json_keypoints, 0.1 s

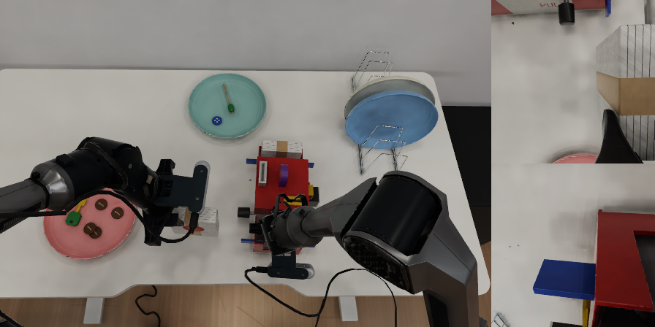R 246 -109 36, 33 -17 -93, 9 98 -15, 23. L 230 105 182, 0 -27 -96, -100 9 -2, 28. Camera -2 1 854, 44 -2 -90, -1 -100 2
{"right": {"points": [206.8, -89.1, 147.7, 243.9, -130.6, 39.2, 247.8, -88.4, 32.9]}, "left": {"points": [229.7, 137.3, 298.0, 205.8, 107.4, 181.7, 253.5, 103.3, 182.8]}}

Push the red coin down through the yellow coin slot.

{"right": {"points": [203.2, -88.0, 156.5, 240.9, -127.6, 47.6, 244.4, -86.4, 41.9]}, "left": {"points": [229.8, 137.3, 298.0, 211.3, 107.0, 181.9, 248.0, 103.8, 182.8]}}
